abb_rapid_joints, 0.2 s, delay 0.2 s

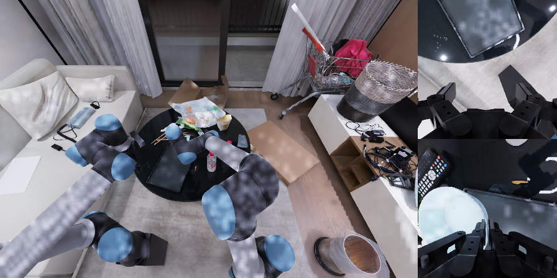R joints -146 -64 93 -133 -101 130, 519 121 168, 30 -4 -95, -95 11 -30, 4. L joints -205 -116 116 -88 -90 18, 325 328 309, -4 1 -100, -68 -73 2, 85. Camera -49 -62 1000, 62 3 -78, 4 -100 -1
T_ROB_R: MoveAbsJ [-146.0,-63.6,93.1,-132.9,-101.4,129.6], vmax, fine, tool0;
T_ROB_R: g_MoveTo 4.0;
T_ROB_L: MoveAbsJ [-204.8,-115.5,116.1,-88.0,-90.3,18.2], vmax, fine, tool0;
T_ROB_L: g_MoveTo 84.9;

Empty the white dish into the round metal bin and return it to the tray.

T_ROB_R: MoveAbsJ [-136.8,-55.3,93.7,-142.3,-100.7,127.2], vmax, fine, tool0;
T_ROB_R: g_MoveTo 0.3;
